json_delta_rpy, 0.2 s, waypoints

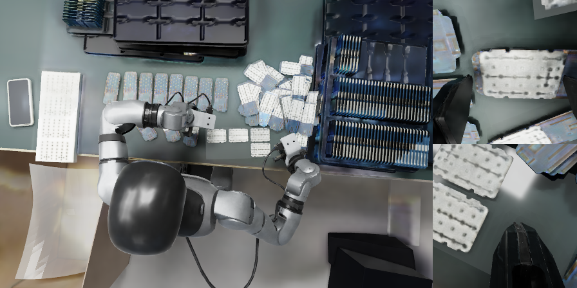R 173 -312 14, 49 29 -82, 50 -86 -1, 0. L 228 6 18, 1 -10 -99, -100 8 -2, 78. Camera 120 -86 810, 5 0 -100, 9 -100 0

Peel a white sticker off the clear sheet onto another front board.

{"right": {"position": {"x": -0.1, "y": 0.0, "z": -0.2}, "rotation": {"roll": 0.6, "pitch": 0.0, "yaw": 0.1}}, "left": {"position": {"x": -3.7, "y": 0.0, "z": 8.5}, "rotation": {"roll": -0.1, "pitch": 1.3, "yaw": -0.9}, "grip": 1.00}}
